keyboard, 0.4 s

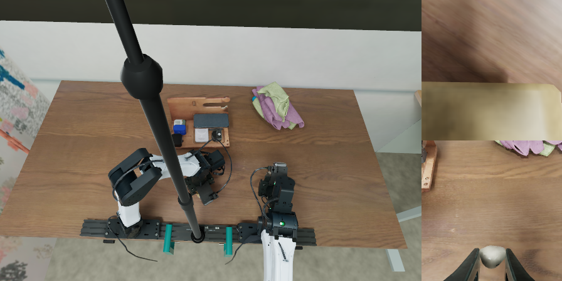R 237 852 335, 7 55 83, 100 0 -9, 18. L -32 978 334, 0 100 1, -86 0 -51, 58. Camera 1001, 1 87 49, 100 -1 0

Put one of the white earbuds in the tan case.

R> x4 L> w1 x5
